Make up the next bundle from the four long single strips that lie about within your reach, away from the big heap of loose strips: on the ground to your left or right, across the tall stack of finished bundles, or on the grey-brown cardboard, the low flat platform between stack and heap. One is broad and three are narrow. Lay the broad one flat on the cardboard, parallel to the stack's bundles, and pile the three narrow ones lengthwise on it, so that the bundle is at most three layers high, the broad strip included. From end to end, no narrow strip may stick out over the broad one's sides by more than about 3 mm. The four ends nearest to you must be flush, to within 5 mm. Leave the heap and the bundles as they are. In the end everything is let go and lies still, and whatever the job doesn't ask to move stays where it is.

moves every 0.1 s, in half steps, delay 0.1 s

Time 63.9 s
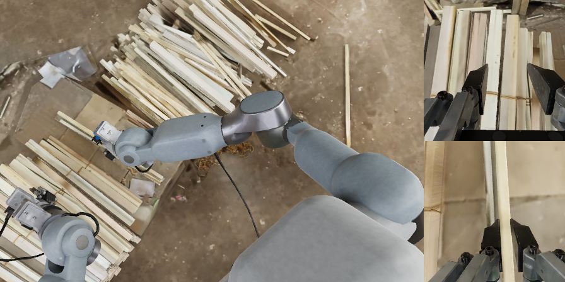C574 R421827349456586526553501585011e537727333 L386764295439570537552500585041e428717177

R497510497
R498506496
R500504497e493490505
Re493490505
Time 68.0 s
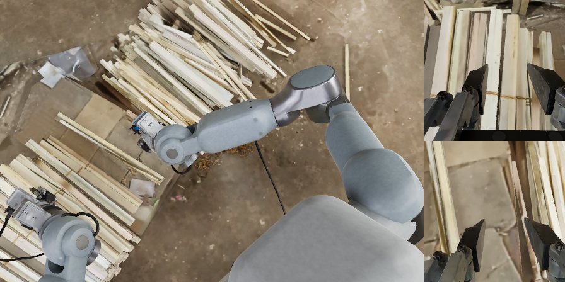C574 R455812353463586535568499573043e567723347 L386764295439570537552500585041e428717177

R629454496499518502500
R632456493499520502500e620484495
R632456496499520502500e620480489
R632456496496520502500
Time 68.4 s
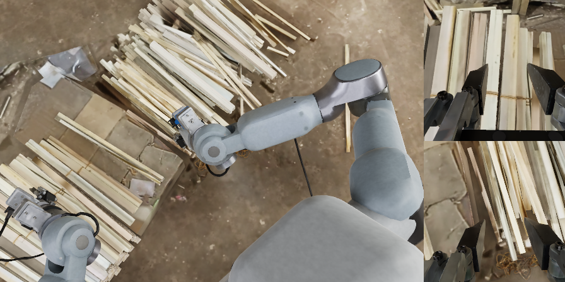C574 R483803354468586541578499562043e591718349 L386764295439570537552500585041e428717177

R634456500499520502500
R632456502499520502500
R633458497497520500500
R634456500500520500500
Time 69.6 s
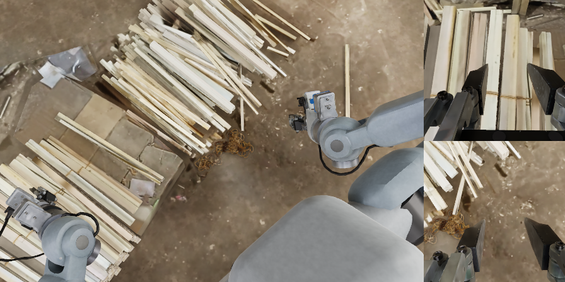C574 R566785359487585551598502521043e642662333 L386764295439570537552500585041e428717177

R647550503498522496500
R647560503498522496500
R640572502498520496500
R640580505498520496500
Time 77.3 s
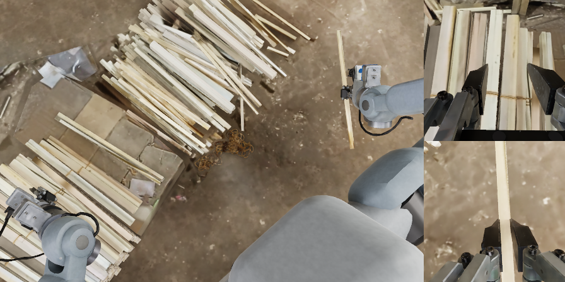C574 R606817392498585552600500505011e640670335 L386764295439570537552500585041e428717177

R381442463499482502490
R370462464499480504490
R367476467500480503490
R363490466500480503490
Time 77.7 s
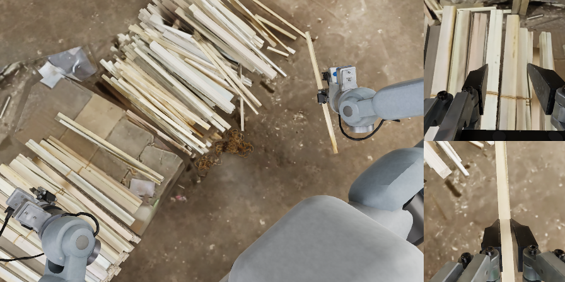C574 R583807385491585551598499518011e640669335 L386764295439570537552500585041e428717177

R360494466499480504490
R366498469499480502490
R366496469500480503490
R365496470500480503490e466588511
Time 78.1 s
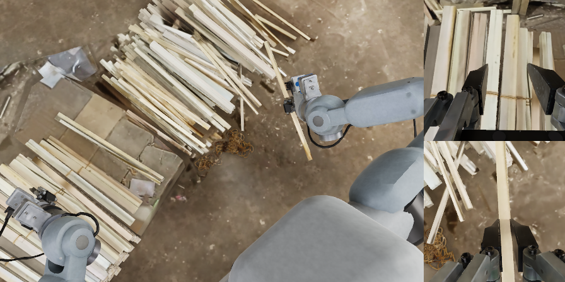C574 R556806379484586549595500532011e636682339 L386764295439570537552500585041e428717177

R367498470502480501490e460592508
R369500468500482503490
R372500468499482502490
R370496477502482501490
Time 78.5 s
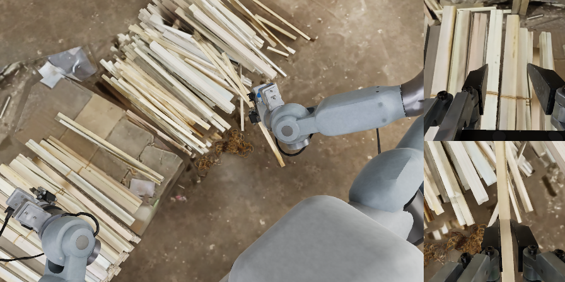C574 R529807371476586546589501545011e626699341 L386764295439570537552500585041e428717177

R368496475502480501490
R371500472500480500490e422578501
R373500472500480500490e417576497
R372500474499482502490
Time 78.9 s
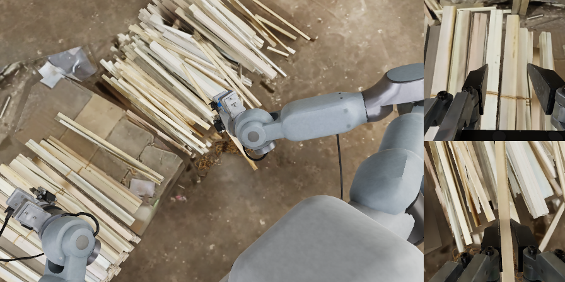C574 R503806365470586542582501558011e611715343 L386764295439570537552500585041e428717177

R374500478502482501490
R374500478503482500490
R376504472501482498490
R373502472500482500490
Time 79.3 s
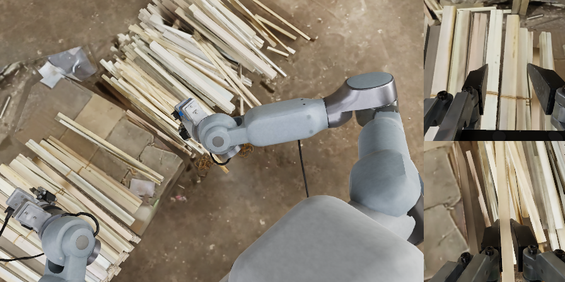C574 R477806359464585537573501568011e591725343 L386764295439570537552500585041e428717177

R374502475500482500490
R374502475501480498490
R374502475501480498490
R381510478501482498490
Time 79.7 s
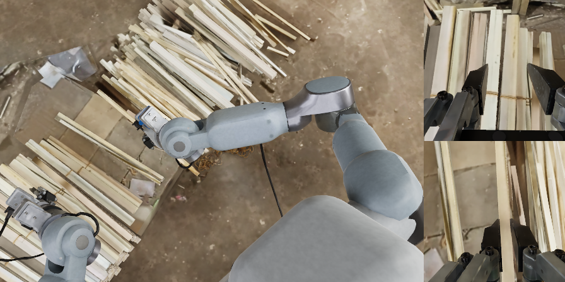C574 R447806351458585531561502579011e566728343 L386764295439570537552500585041e428717177

R387518483503484500490e390472499
R405538490501490498490e400470496
R419550499503492497490
R447560506
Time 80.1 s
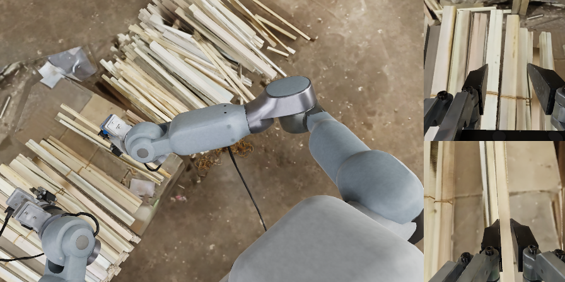C574 R427810347455585527554502584011e548725341 L386764295439570537552500585041e428717177

R466560511501498498490
R484544513e465486492
R494528511e473482501
R497510507
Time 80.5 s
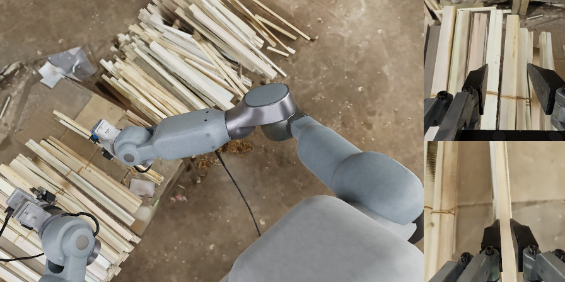C574 R420819347455585526553502585011e539724337 L386764295439570537552500585041e428717177

R499506502
hold
hold
hold
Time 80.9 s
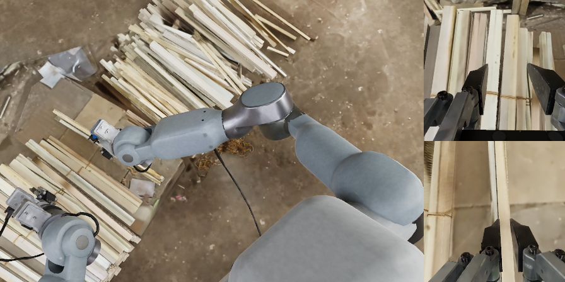C574 R420820348455585527552501585011e537723337 L386764295439570537552500585041e428717177

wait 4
R502508501
R503516503
R505520504
R504514501
R503512500e490492502
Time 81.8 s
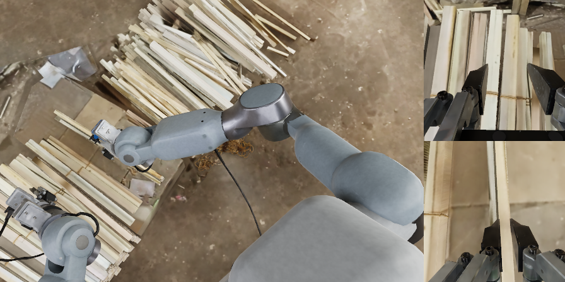C574 R420823348455585527553501585011e537723337 L386764295439570537552500585041e428717177

R503514500e489490501
R503510503
R503510503
R500512500
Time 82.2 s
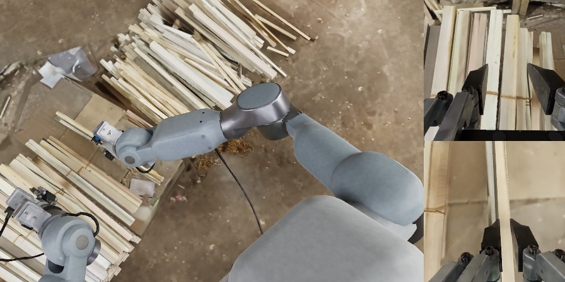C574 R420825348455585527552501585011e535722337 L386764295439570537552500585041e428717177

R500510500
R503506500
hold
hold
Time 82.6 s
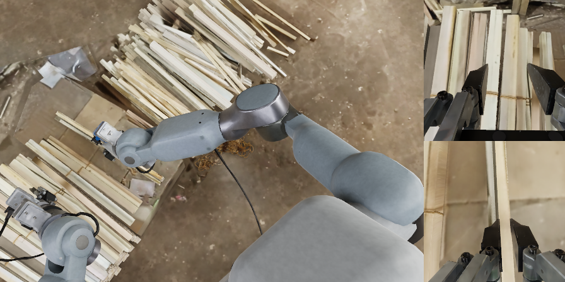C574 R420826348455585527553501585011e535723336 L386764295439570537552500585041e428717177

R503504500
R504506498
R504504498
hold
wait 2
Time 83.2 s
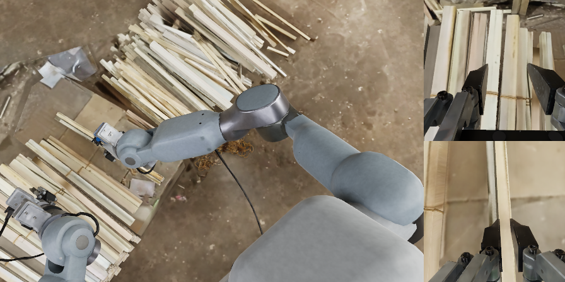C574 R421827348455585526552501585011e535723336 L386764295439570537552500585041e428717177

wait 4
R502502501501500498514
R500502500501500498509
R500500500500500500507
hold
hold
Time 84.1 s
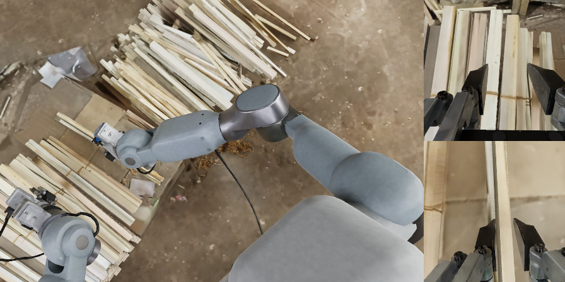C574 R421827348455585527552501585020e535723336 L386764295439570537552500585041e428717177

hold
R498492499
R498484499
R499466502
R497452503
R496464502
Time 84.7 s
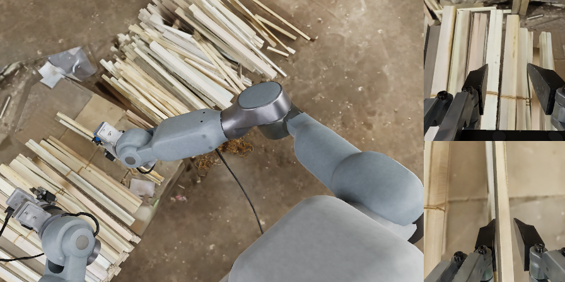C574 R421823348456585527552500585020e536722337 L386764295439570537552500585041e428717177

R494484498
hold
hold
hold
R506476499500500500524
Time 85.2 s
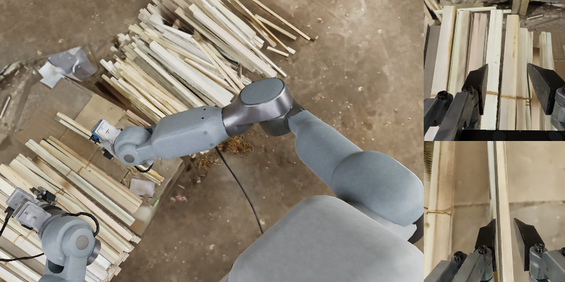C574 R421820348455585527552501585020e537721339 L386764295439570537552500585041e428717177

R509454495500500500524
R513406487500500500518
R515374479499500502505
R512354476
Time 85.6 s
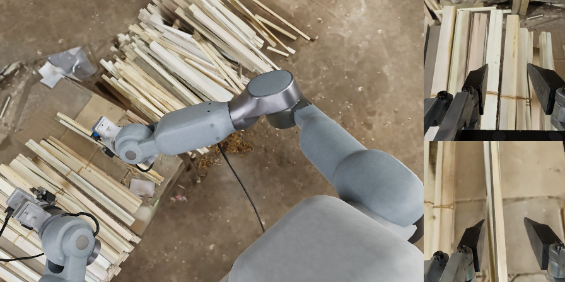C574 R425809347457586527553500585043e541718344 L386764295439570537552500585041e428717177

R514354473e523444545
R517356473e516436544
R516354477
R522358476
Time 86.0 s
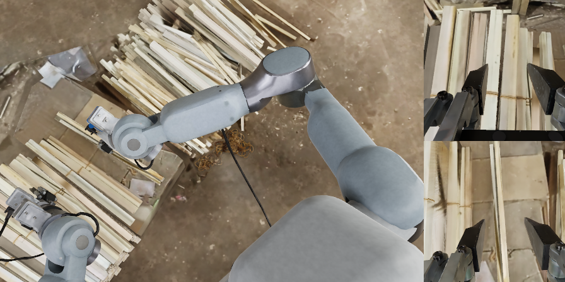C574 R430781343457586527554501584043e546708352 L386764295439570537552500585041e428717177

R520356475
R522382476e503424531
R523408475e504422529
R519468489
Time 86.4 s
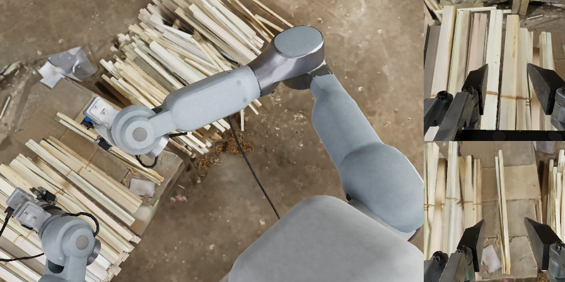C574 R435757338456586526553502585043e548697357 L386764295439570537552500585041e428717177

R507512495
R504526498e499484504
R503512500e498480506
R501498506
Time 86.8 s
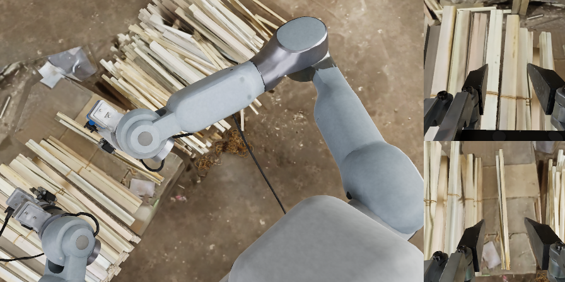C574 R436757336455585526553501585043e548692359 L386764295439570537552500585041e428717177

hold
hold
hold
hold
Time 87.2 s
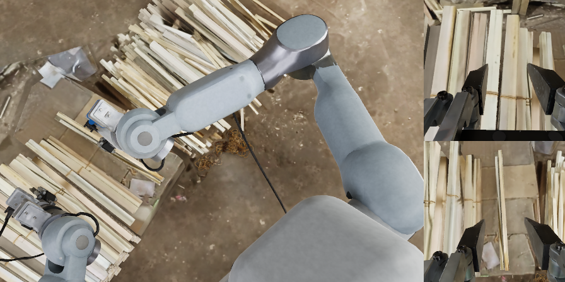C574 R436756336455585527553501585043e548691359 L386764295439570537552500585041e428717177

hold
hold
hold
hold
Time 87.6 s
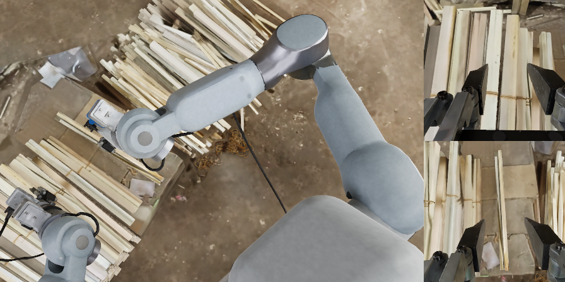C574 R436756336455585527553501585043e548691359 L386764295439570537552500585041e428717177

hold
hold
hold
hold
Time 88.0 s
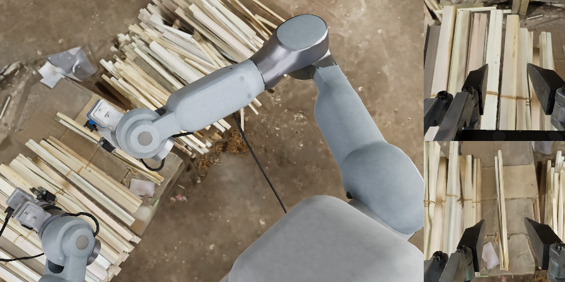C574 R436756336455585527553501585043e548691359 L386764295439570537552500585041e428717177

done
